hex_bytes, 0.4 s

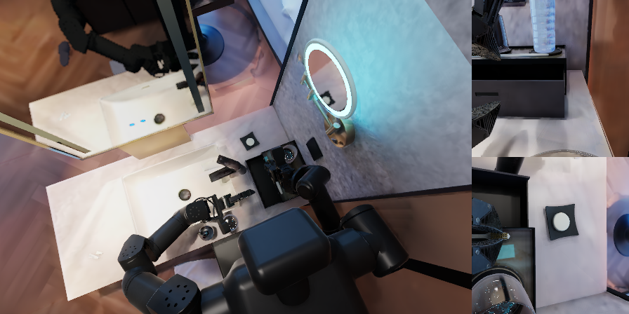R 163 1098 234, -17 86 47, 94 0 35, 8. L 76 1123 93, 86 37 34, -35 93 -14, 56. Camera 1207, 0 97 23, 100 0 0

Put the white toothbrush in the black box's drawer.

8887F471080D80B7F4FFF800800800800800800691
